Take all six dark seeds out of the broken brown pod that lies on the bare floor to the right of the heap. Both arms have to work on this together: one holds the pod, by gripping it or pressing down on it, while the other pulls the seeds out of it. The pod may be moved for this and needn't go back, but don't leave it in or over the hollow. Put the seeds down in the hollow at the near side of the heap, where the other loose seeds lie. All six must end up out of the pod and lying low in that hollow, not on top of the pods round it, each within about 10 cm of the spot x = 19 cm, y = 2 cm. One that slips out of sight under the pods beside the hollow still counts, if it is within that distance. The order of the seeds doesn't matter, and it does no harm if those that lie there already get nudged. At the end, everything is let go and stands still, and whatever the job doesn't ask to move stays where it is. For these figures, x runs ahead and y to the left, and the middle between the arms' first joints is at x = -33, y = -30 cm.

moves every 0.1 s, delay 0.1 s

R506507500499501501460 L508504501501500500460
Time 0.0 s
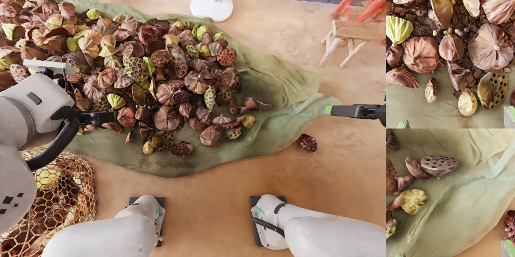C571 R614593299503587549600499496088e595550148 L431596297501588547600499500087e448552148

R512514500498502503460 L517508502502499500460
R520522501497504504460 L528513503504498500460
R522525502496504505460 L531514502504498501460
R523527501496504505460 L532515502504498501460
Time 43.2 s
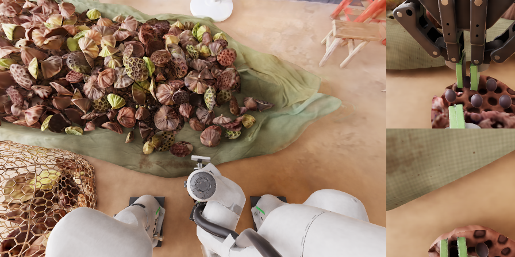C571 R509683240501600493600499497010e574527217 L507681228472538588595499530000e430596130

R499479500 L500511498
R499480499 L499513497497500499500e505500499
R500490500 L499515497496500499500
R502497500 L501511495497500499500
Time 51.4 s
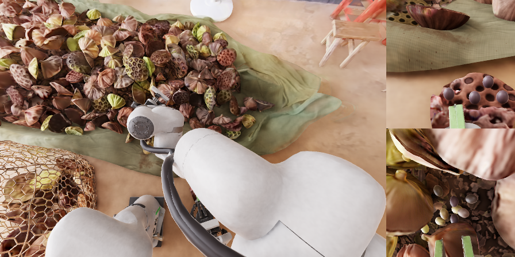C571 R445657332475579556578550464020e539554234 L507681229472538588595500530000e430596130

R514499483497497498500 L502511494
R517501477496495497500 L502511494
R524502469495494496500 L502511494
R524500470495494496500 L502511494
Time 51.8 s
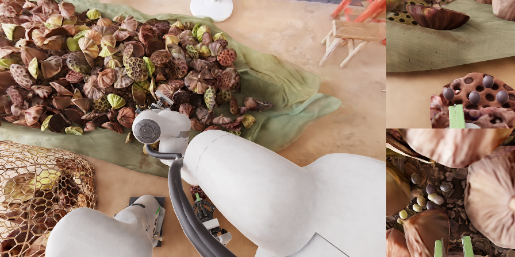C571 R451657324475583550582545466020e545547233 L507681229472538588595500530000e430596130

R523502472495495496500 L502511494
R522503471495495496500 L502511494
R523502470495495496500 L502511494
R523502470494495496500 L502511494
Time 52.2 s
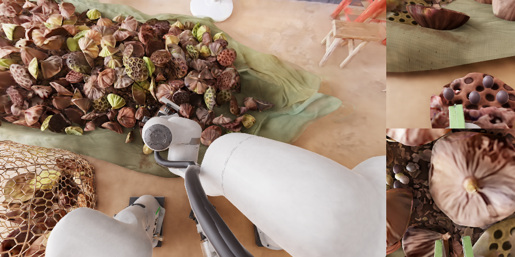C571 R460658313476587543587538469020e553540231 L507681229472538588595500530000e430596130

R522502471494494496500 L502511494
R522501472495494496500 L502511494
R523502471495495497500 L502511493
R523502470495495497500 L502511494
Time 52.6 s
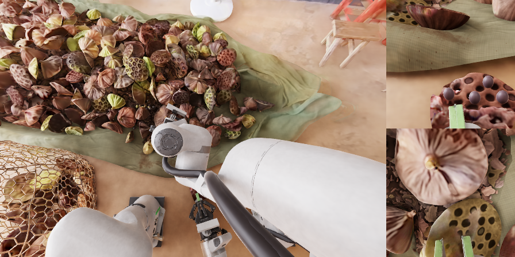C571 R469660301478591534591531474020e561535229 L507681229472538588595500530000e430596130

R523501471495494496500 L502511494
R523501471495494496500 L502511494
R522501470495495496500 L502511494
R523502471495495496500 L502511494
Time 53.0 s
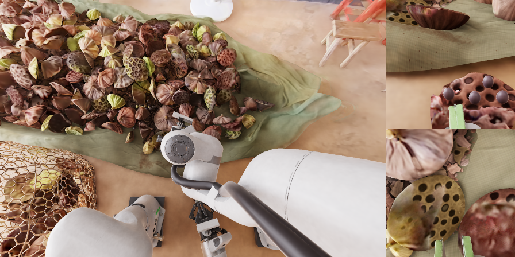C571 R478661289481595526595525479020e569530226 L507681229472538588595500530000e430596130

R523501472495495496500 L502511494
R523501472495494496500 L502511494
R523501471495494496500 L502511494
R522501471495495496500 L502511494
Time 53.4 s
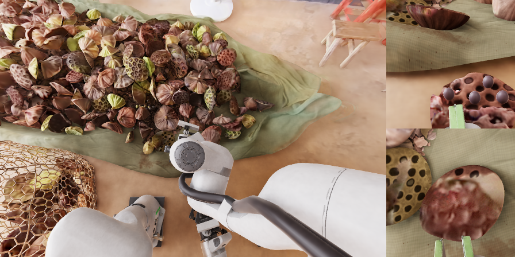C571 R487662278485597518597518485020e576527222 L507681229472538588595500530000e430596130

R522501471495495497500 L502511494
R522502471496494497500 L502511494
R523502471496494496500 L502511494
R523501471495495496500 L502511494
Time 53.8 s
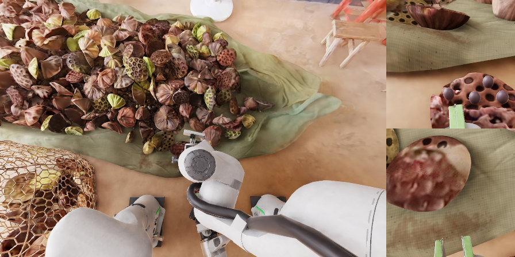C571 R496663266489599510599512492020e583525217 L507681229472538588595500530000e430596130

R521503471495495496500 L502511494
R522506471495494496500 L502511494
R521511473495494496500 L502511494
R519511476495495497500 L502511494
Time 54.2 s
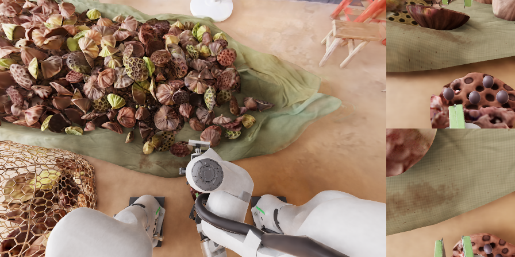C571 R504665256494600504600506498020e588524214 L507681229472538588595500530000e430596130

R511507485497497498500 L502511494
R509508488498497498500 L502511494
R508509489498496498500 L502511494
R510511488497497498500 L502511494
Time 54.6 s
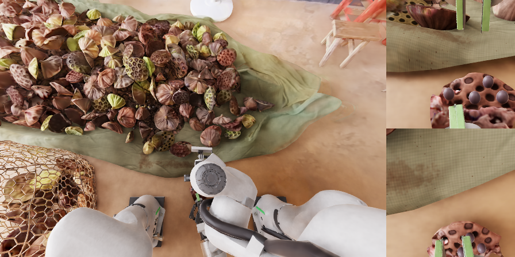C571 R510670248498600498600502504020e589524214 L507681229472538588595500530000e430596130

R506508491498498499500 L502511494
R504505494 L502511494
R503505495500498499500 L502511494
R503505495 L502511494
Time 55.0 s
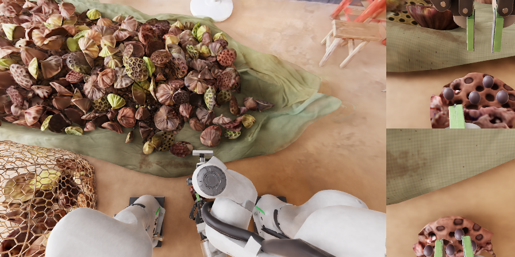C571 R512673245500600495600501506020e587524214 L507681229472538588595500530000e430596130

R503505495499499499500 L502511494
R503505495499499499500 L502511494
R503505495 L502511494
R503504495499498499500 L502511494
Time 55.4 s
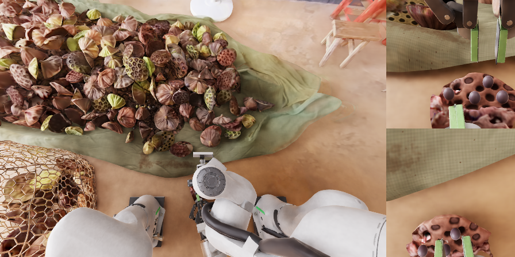C571 R513675243501600494600499508020e586524214 L507681229472538588595500530000e430596130

R502502497 L502511494
R501501498 L502511494
L502511494
L502511494
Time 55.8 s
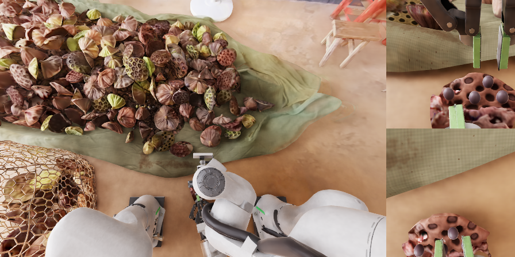C571 R514676242502600493600499509020e584525215 L507681229472538588595500530000e430596130

L502511494
L502511494
L502511494
L502511494
L502511494
L502511494
L502511494
L502511494
L502511494
R500506501 L502511494
R500512501 L502511494
R499516501 L502511494
R498515500 L502511494
R498512500 L502511494
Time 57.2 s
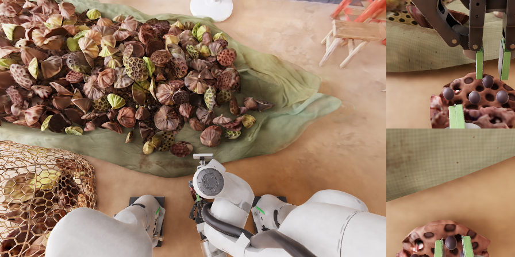C571 R514680242502600493600498509020e580526216 L507681229472538588595500530000e430596130

R498511500 L502511494
R498507501500500501480 L502511494
R498503500500500501480 L502511494
R499501500500500500482 L502511494
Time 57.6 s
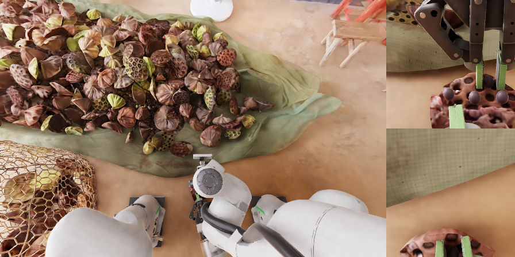C571 R514684242502600493600499509014e576527217 L507681229472538588595500530000e430596130

R500501500500500500490 L502511494
R500501500500500500490 L501511494
R500501500500500500490 L501511494
R500498500 L502511494
R500495500 L502511494
R500488500 L501511494
R500483500 L501511494
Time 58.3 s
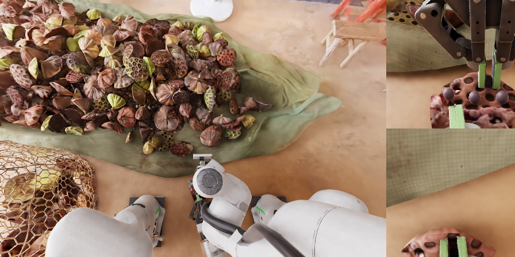C571 R514683242502600493600499509010e577526217 L507681229472538588595500530000e430596130

R499480501 L501511494
R498481502 L500513495497500499500
R500489502 L500515494496500499500
R500496502 L500516493496500499500
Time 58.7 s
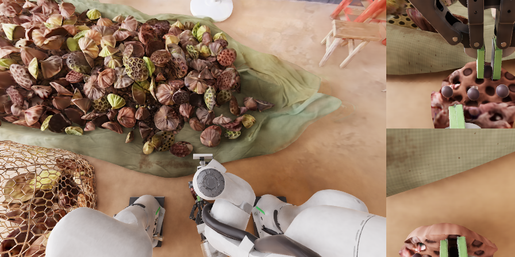C571 R514677242501600493600499509010e583525215 L508680229473537589595499530000e430596130

L498513494
L498511493
L498511492
L498511492
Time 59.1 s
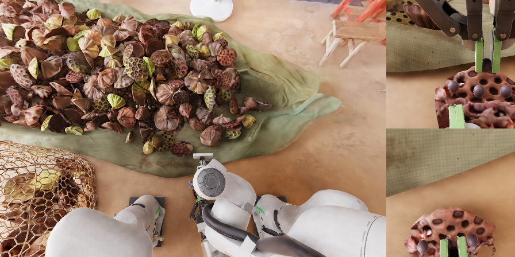C571 R514677242502600493600499509010e585525215 L508681229473538588596499530000e431596130

L498511493
L498511493
L498511493
L498511493
L498511493
L498511493
L498511493
R496493506501502501490 L498511493
R492486511503503502490 L498511493
R488480519505504503490 L498511493
R487479522506505503490 L498511493
R486481522505505502490 L498511493
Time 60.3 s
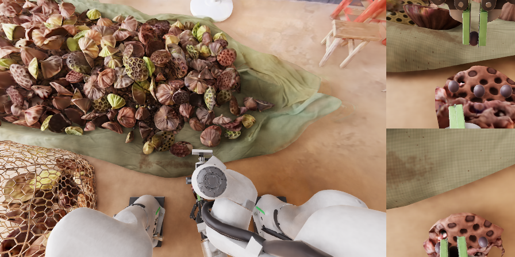C571 R511672246498600497600502505010e588524214 L508681229473538588596499530000e431596130

R485485522505505502490 L498507493
R482487524506505503490 L498504493
R481492527506505503490 L498501493
R480496527506505503490 L498497494
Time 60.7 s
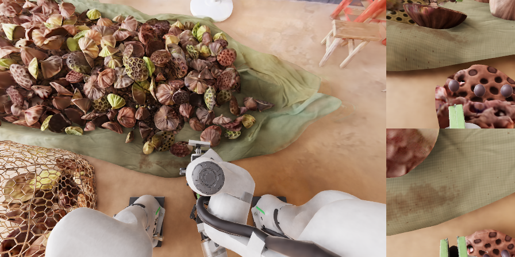C571 R503664258493599507600508497010e588524214 L508681229473539588595499530000e430596130

R479498528506505503490 L498493498
R479498528506505503490 L499489502
R480499528505505503490 L501491510
R479499528505505503490 L503496514
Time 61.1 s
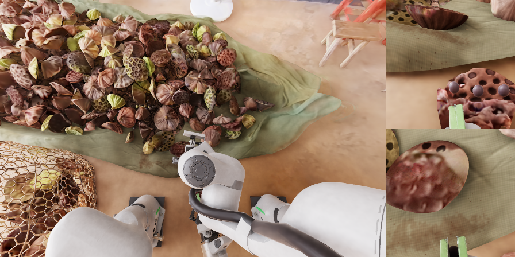C571 R494662269489598516599513490010e582525218 L508679229473540587595499530000e430594131

R479499528506505503490 L503499511
R479498528506505503490 L501500504
R480499528506505503490
R480499529506505503490 L499499498
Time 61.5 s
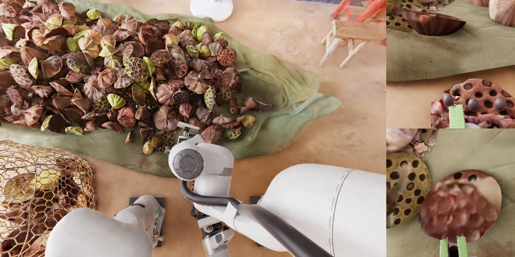C571 R486661281486596525597519484010e575528222 L508678232472540587595500530000e432594130

R479499528506505504490
R478498528505504504490
R479499528505504503490
R479499528506505503490
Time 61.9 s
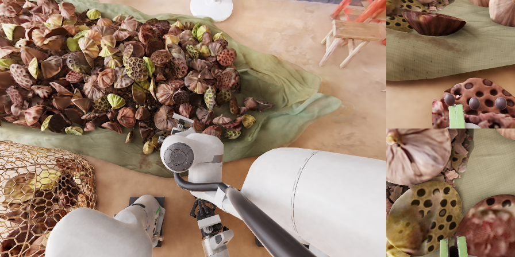C571 R478660293482593533594525479010e568531227 L508678232473540587595500530000e431594130

R478499527506505503490
R479498527506505503490
R479498530506505503490
R479498529506505504490
